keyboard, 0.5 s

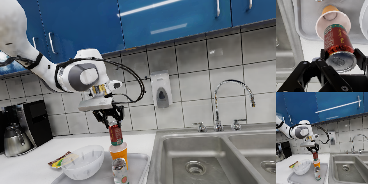R -145 206 598, 7 96 27, -98 0 22, 57. Camera 430, -2 11 99, 99 15 0

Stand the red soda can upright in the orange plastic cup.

> f53 x40
